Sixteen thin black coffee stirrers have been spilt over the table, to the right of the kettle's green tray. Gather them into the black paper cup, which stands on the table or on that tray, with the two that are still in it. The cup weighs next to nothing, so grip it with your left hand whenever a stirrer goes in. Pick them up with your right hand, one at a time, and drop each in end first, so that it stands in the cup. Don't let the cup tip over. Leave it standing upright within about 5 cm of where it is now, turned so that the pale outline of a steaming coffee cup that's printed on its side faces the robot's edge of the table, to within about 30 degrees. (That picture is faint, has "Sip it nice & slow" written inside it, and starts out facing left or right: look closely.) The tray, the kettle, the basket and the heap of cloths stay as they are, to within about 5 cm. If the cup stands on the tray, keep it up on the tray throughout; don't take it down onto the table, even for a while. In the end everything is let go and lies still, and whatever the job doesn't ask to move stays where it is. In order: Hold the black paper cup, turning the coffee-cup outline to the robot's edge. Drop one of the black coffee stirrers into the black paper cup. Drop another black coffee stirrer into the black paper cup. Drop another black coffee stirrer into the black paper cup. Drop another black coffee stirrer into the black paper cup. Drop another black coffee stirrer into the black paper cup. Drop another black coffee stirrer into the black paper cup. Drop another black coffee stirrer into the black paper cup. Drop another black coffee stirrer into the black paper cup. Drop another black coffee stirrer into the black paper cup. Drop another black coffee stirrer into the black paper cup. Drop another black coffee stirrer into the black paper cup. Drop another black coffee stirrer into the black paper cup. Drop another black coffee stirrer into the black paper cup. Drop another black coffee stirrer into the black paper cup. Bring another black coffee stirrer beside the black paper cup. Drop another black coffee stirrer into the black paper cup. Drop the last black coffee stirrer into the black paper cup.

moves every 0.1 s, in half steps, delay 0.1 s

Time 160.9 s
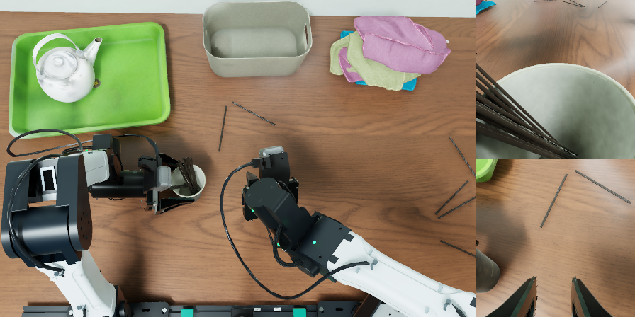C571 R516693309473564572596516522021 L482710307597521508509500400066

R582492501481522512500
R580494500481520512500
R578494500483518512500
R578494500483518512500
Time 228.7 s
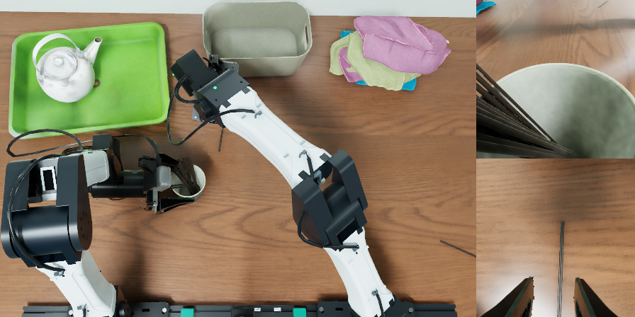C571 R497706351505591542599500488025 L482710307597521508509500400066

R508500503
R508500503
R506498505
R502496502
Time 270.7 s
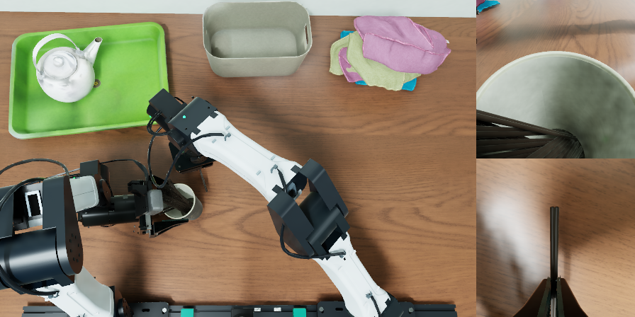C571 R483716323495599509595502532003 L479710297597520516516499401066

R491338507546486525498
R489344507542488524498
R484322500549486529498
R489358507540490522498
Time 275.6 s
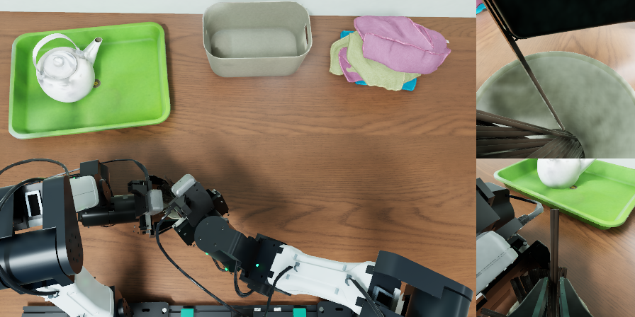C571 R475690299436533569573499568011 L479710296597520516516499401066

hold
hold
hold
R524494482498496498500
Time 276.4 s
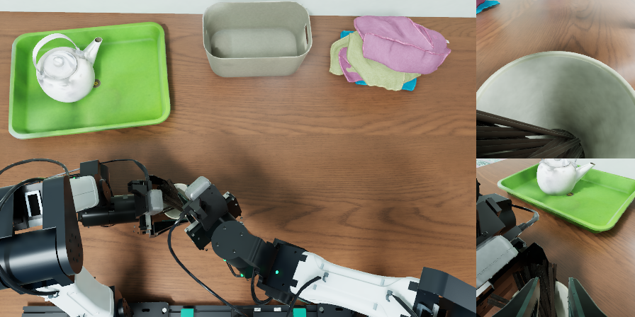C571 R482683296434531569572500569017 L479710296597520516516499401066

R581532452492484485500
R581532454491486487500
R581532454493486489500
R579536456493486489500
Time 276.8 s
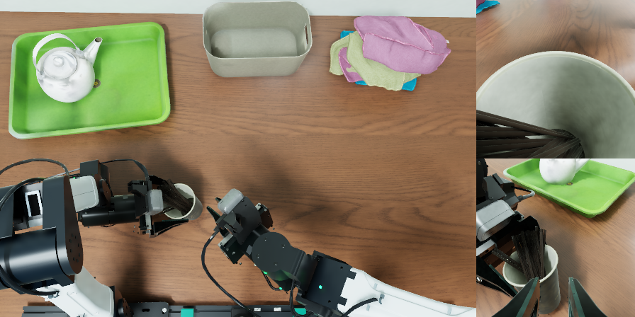C571 R496681289432534565569500572017 L479710296597520516516499401066

R579542458491486487500 L500494500
R575542460491486487500 L500486500
R545540471493486489500 L503486514501504508500
R518538480495488491500 L505484531504506519500
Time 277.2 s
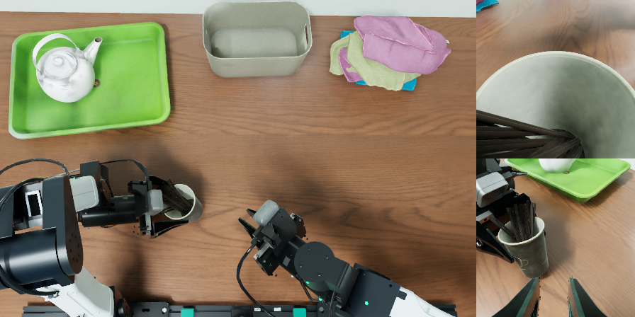C571 R509680284431536563567500574017 L479709296597520516516497401066

R504544484493490489500 L507488547505508527500
R503552486491492487500 L511492549503510530500
R503552488491494487500 L509500545497508530500
R503552490491494487500 L505500531498504524500
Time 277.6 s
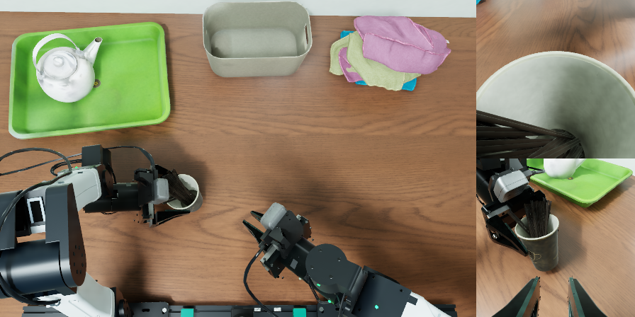C571 R510680283428534561565500576017 L480708302595529512513500401066

R503538492493496489500 L503502528500504520500
R503524494495498493500 L503502526502504518500
R500512498 L505502531504504519500
R500506498 L505504525502504516500
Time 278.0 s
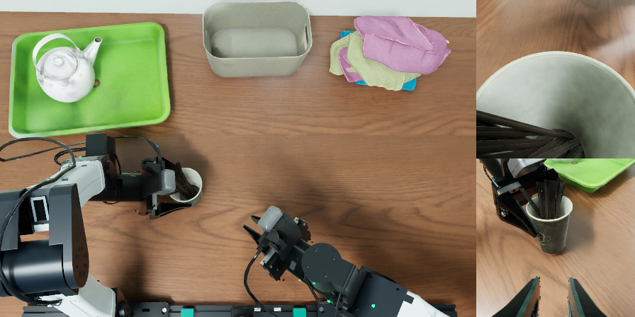C571 R511685282429539558563500577017 L481709305592537510511499401066

L504508521503504512500
L502510516503502508500
L503512512503502506500
L503512508501502506500
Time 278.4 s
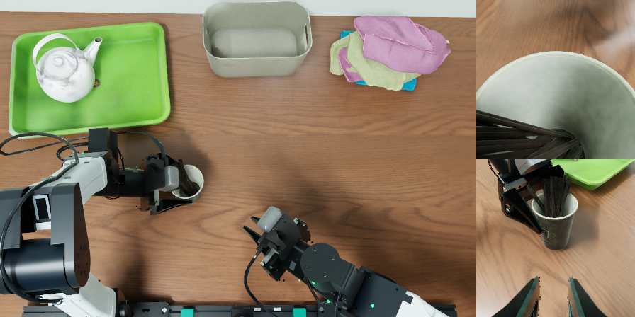C571 R511685282429540558563499577017 L481710307591540510510501401066

L506508505
L506506505
L506504505
L504504504
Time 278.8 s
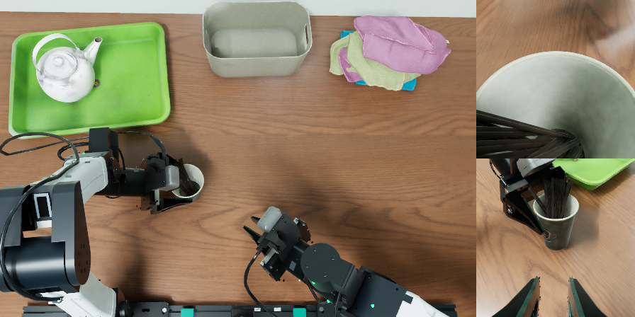C571 R511685282429540558563499577017 L481711307591541510510501401066

L504504504
L504502504
L501500506
L499500506
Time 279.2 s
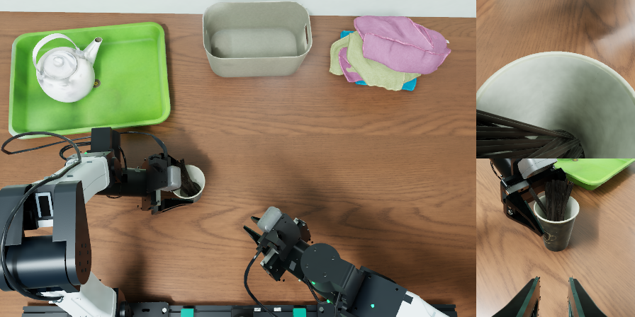C571 R511685282429540558563499577017 L481711307590542509509500400066

L500500504
hold
hold
hold
L500500500500500500525
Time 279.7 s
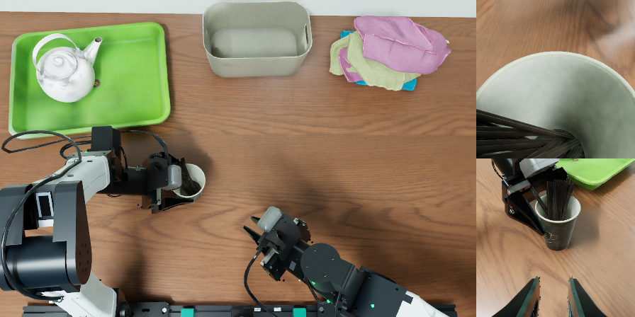C571 R511685282429540558563499577017 L481711308590543509509501400066

L500500500500500500525
L500500500500500500512
hold
hold
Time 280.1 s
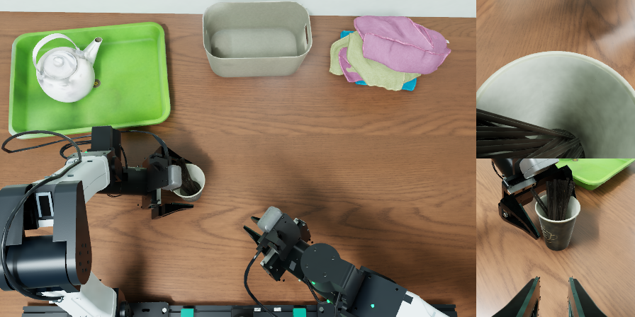C571 R511685282429540558563500577017 L481712308590543509509501400090

hold
L482496502500494500500
L462494502498488500500
L452492499500486500500
L448488499504486500500
L448484495508488501500
L446480492508488501500
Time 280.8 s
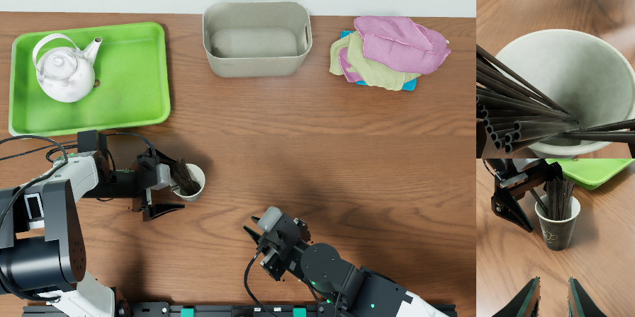C571 R511685282429540558563500577017 L475711307589543513517496402090

L443472488512488503500
L445466488514488503500
L449464491517488506500
L462472494515492506500
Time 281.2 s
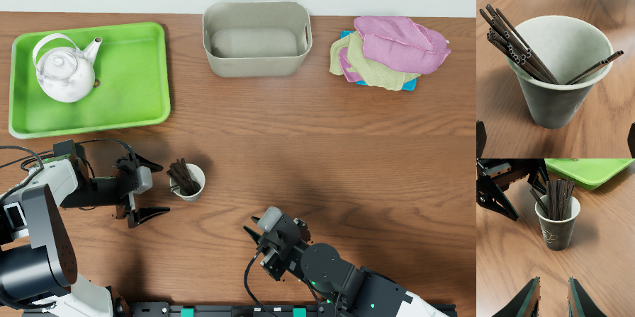C571 R511685282429540558563500577017 L467708304588542520525494403090

L463462486514492505500
L460448476510490503500
L467456487514492505500
L478474498517498506500
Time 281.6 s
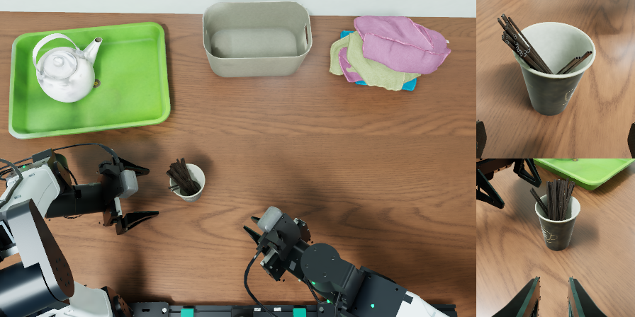C571 R511685282429540558563500577017 L462703301587542525531493405090

L490488499512500505500
L492492499508500503500
L492492499508498503500
L492492499506498503500
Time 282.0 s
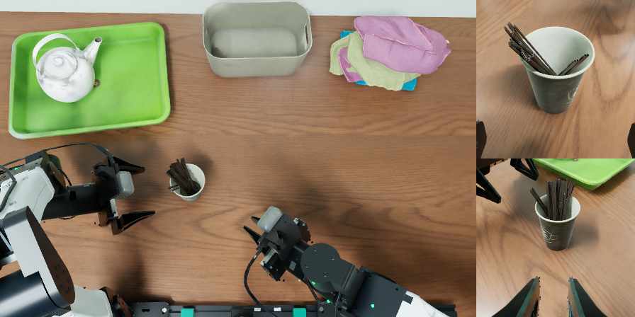C571 R511685282429540558563500577017 L460701301587542527531497405090

L494494497
L498496498
hold
hold
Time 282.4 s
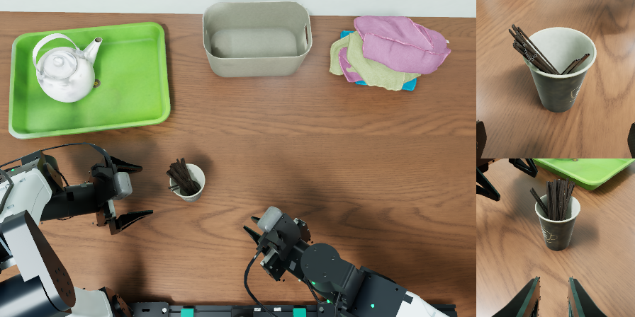C571 R511685282429540558563500577017 L460700301586542528531500405090

hold
hold
hold
hold
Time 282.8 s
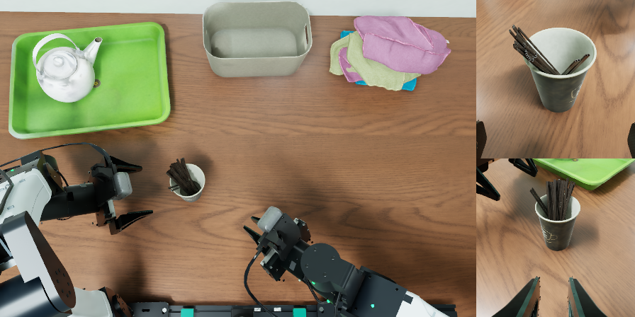C571 R511685282429540558563500577017 L459700302586543529531501405090

hold
hold
hold
hold
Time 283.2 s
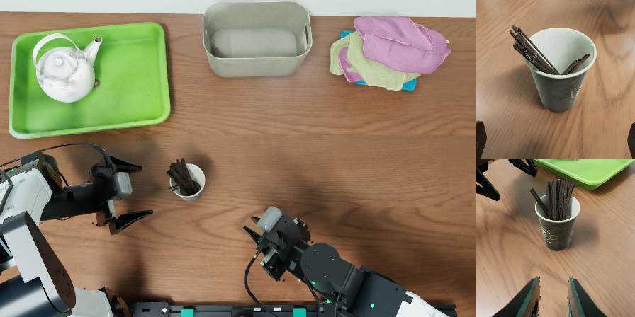C571 R511685282429540558563500577017 L459700302586543529531501405090

hold
hold
hold
hold
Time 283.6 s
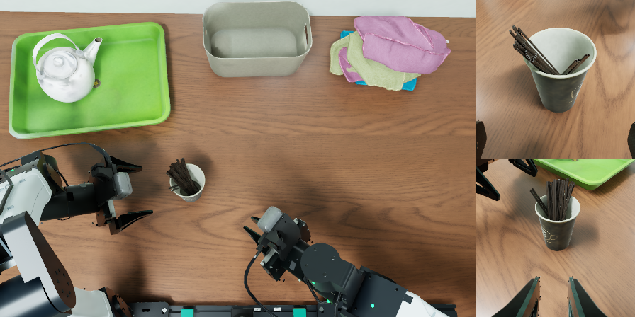C571 R511685282429540558563500577017 L459700302586543529531501405090

done
